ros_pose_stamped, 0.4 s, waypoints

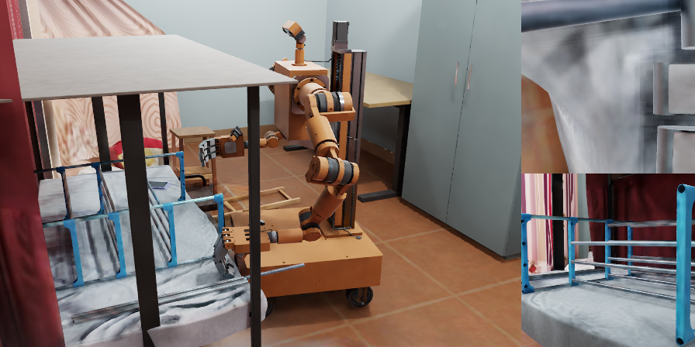R 321 -323 217, -5 99 12, -59 -12 80, 114, tips -131 -31 146, -225 -161 109, -204 -194 105, -174 -219 94. L 382 518 27, -10 -22 -97, 70 67 -23, 35, tips -135 62 127, -130 103 125, -106 129 124, -86 155 103. Base. Camera 585 2128 964, -17 -92 -34, -98 18 0
right_pose: {position: {x: 0.3210, y: -0.3227, z: 0.2166}, orientation: {x: -0.224, y: 0.626, z: 0.715, w: 0.217}}
right_gripper: {position: 0.1140}
right_thumb: {thumb_x: -0.1306, thumb_y: -0.0308, thumb_z: 0.1464}
right_index: {index_x: -0.2253, index_y: -0.1611, index_z: 0.1094}
right_middle: {middle_x: -0.2037, middle_y: -0.1941, middle_z: 0.1052}
right_ring: {ring_x: -0.1744, ring_y: -0.2191, ring_z: 0.0939}
left_pose: {position: {x: 0.3823, y: 0.5175, z: 0.0270}, orientation: {x: -0.384, y: -0.915, z: 0.122, w: 0.002}}
left_gripper: {position: 0.0348}
left_thumb: {thumb_x: -0.1348, thumb_y: 0.0616, thumb_z: 0.1267}
left_index: {index_x: -0.1302, index_y: 0.1027, index_z: 0.1250}
left_middle: {middle_x: -0.1062, middle_y: 0.1291, middle_z: 0.1243}
left_ring: {ring_x: -0.0859, ring_y: 0.1553, ring_z: 0.1027}
base: {forward: 0.0000, left: 0.0000, turn_left: 0.000}

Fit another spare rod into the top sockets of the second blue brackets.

right_pose: {position: {x: 0.3210, y: -0.3228, z: 0.2166}, orientation: {x: -0.224, y: 0.625, z: 0.715, w: 0.218}}
right_gripper: {position: 0.1136}
right_thumb: {thumb_x: -0.1312, thumb_y: -0.0314, thumb_z: 0.1460}
right_index: {index_x: -0.2249, index_y: -0.1608, index_z: 0.1097}
right_middle: {middle_x: -0.2034, middle_y: -0.1940, middle_z: 0.1053}
right_ring: {ring_x: -0.1740, ring_y: -0.2189, ring_z: 0.0942}
left_pose: {position: {x: 0.3811, y: 0.5164, z: 0.0731}, orientation: {x: -0.385, y: -0.914, z: 0.125, w: 0.003}}
left_gripper: {position: 0.0336}
left_thumb: {thumb_x: -0.1351, thumb_y: 0.0614, thumb_z: 0.1268}
left_index: {index_x: -0.1298, index_y: 0.1024, index_z: 0.1250}
left_middle: {middle_x: -0.1060, middle_y: 0.1290, middle_z: 0.1245}
left_ring: {ring_x: -0.0831, ring_y: 0.1539, ring_z: 0.1104}
